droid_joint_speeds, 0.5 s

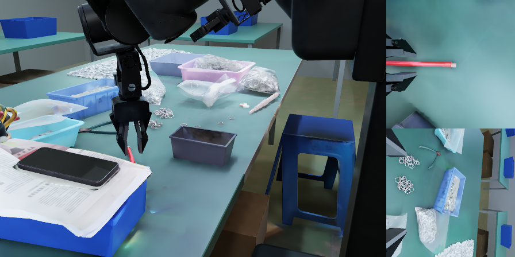R joints 21 -9 -8 -160 -18 81 -2, 358 -223 250, 80 11 -59, 14 -99 0, 107. L joints -50 39 -69 -98 66 85 10, 364 184 42, 0 0 -100, -80 -61 0, 28. Camera -43 894 389, 32 -88 -35, -94 -34 0

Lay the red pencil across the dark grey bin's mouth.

[0.00, 0.00, 0.00, 0.00, 0.00, 0.00, 0.00, 0.00, -0.16, 0.00, -0.29, 0.11, 0.11, -0.20, 0.01, 0.78]
